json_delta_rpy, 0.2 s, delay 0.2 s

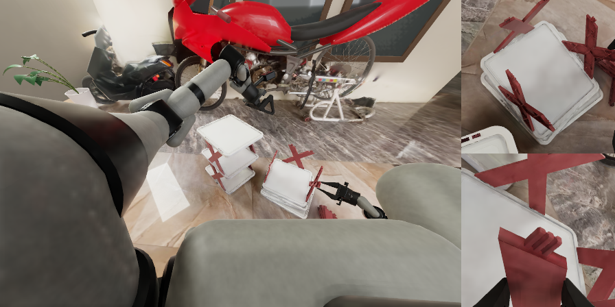R 407 -369 180, 65 71 -27, 69 -41 60, 29. L 600 -90 468, 4 -70 -71, -90 -34 28, 89. Base. Camera 63 59 751, 70 0 -71, 0 -100 0

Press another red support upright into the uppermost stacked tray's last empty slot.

{"right": {"position": {"x": -0.3, "y": 0.2, "z": -0.4}, "grip": 0.00}}
